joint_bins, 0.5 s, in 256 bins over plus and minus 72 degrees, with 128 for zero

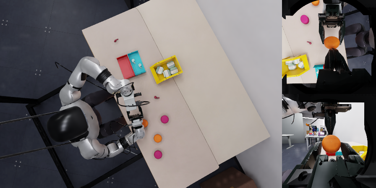R joints -18 -22 7 6 40 -7 70, 258 -26 148, 17 96 24, 98 -18 1, 49. L joints -121 49 -87 -5 -61 51 -57, 260 -1 180, -2 -36 -93, -99 16 -4, 0. Camera 290 -60 1077, 3 8 -100, 92 -40 0

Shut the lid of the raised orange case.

128 128 128 128 128 128 128 18 119 115 126 136 129 137 123 0
